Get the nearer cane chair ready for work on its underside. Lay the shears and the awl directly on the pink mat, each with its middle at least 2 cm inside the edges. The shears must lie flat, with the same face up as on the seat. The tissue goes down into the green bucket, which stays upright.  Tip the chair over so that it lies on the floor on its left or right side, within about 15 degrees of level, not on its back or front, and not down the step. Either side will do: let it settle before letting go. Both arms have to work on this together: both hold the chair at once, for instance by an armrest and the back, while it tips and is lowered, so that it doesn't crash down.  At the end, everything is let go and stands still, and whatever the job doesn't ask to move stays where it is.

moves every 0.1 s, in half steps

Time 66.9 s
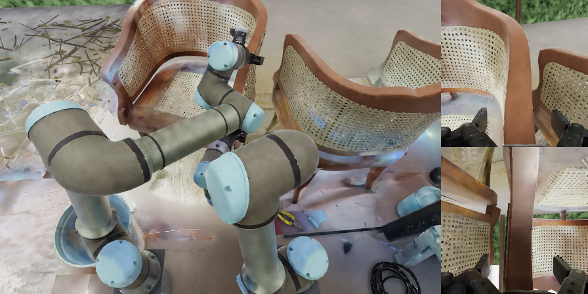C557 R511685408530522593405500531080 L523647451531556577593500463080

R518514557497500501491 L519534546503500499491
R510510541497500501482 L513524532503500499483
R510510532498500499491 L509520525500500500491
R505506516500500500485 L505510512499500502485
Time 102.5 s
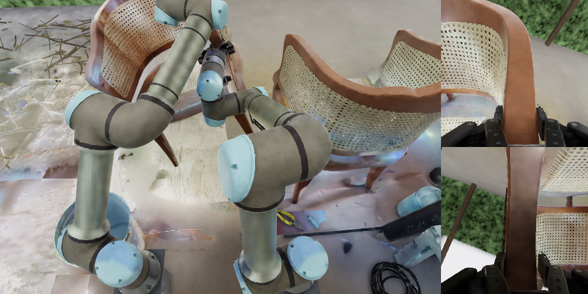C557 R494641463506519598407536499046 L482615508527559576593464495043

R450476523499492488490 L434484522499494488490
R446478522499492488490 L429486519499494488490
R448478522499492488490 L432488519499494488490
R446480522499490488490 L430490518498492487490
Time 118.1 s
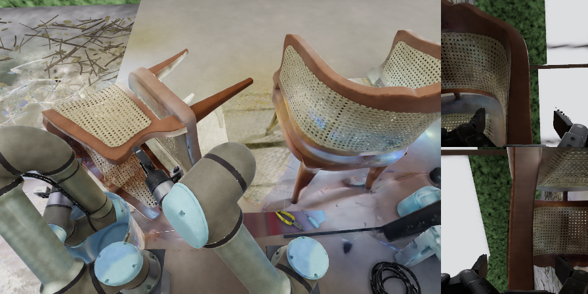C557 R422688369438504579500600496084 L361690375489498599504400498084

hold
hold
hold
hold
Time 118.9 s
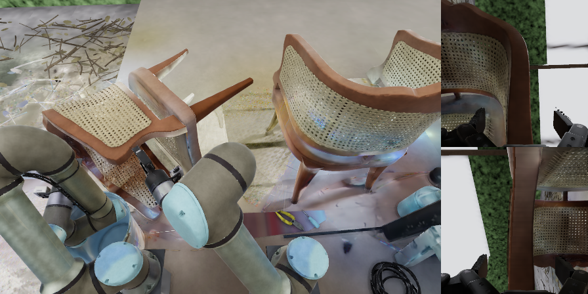C557 R422688369438503579500600496084 L361690375489498599504400498084

done
